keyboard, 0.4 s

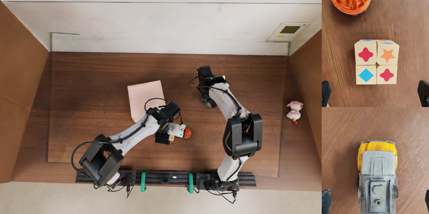R 259 810 351, 36 91 22, 55 -1 -84, 94. L 20 822 154, 21 98 -7, -19 -3 -98, 89. Camera 903, -1 94 33, 100 1 0

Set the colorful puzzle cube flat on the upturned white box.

L> d1 f3
